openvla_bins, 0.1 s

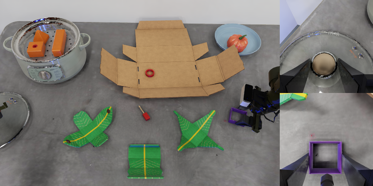R 339 80 773, -36 42 83, 34 -77 54, 54. L -489 60 709, -35 -14 92, 88 -38 28, 46. Camera 689, 1 -57 -82

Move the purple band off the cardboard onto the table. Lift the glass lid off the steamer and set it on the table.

128 127 128 128 129 128 190 128 131 132 128 128 128 0
